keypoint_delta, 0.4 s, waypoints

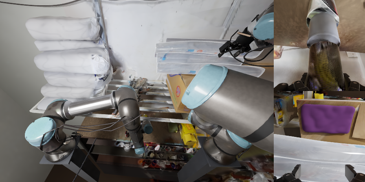R 537 254 620, 2 88 48, -100 1 2, 87. L 75 978 704, -5 59 81, -100 0 -6, 69. Camera 1236, -1 65 76, 100 1 0

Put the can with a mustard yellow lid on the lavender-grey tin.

R500500500505500500496500500 L501506499540500502459500498
